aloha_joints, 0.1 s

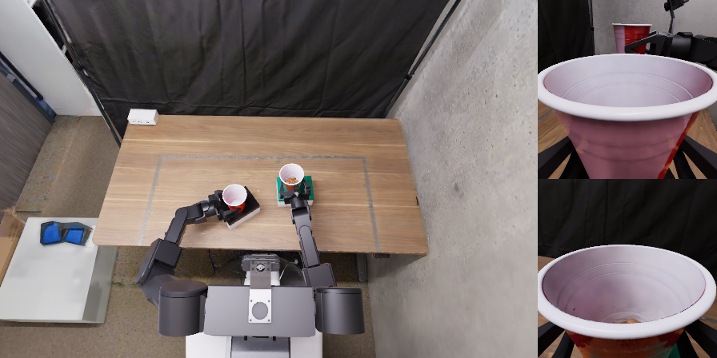R joints -10 2 14 -94 1 -2 13, 532 -107 196, 98 19 1, 19 -98 9, 81. L joints 24 -30 -26 69 24 -59 15, 456 129 138, 35 -94 0, -94 -35 1, 78. Camera -81 -23 1340, 47 1 -88, 2 -100 0
[0.411, -0.532, -0.457, 1.203, 0.419, -1.027, 0.264, 0.78, -0.179, 0.039, 0.237, -1.636, 0.022, -0.033, 0.223, 0.81]

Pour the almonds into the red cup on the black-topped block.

[0.411, -0.532, -0.457, 1.203, 0.419, -1.027, 0.264, 0.75, -0.206, 0.075, 0.309, -1.655, 0.132, -0.002, 0.220, 0.78]
